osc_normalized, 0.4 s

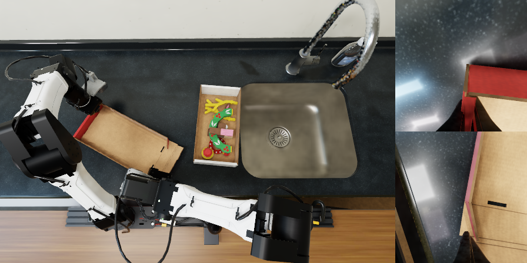R 108 158 60, 17 35 -92, 96 -28 8, 0. L 384 397 31, 0 2 -100, -47 -88 -2, 8. Camera 90 1 780, 26 1 -96, 0 -100 -1

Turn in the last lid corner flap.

[-0.019, 0.053, -0.004, 0.016, 0.109, -0.147, 1.00, 0.002, 0.002, 0.002, 0.000, 0.000, 0.000, 1.00]
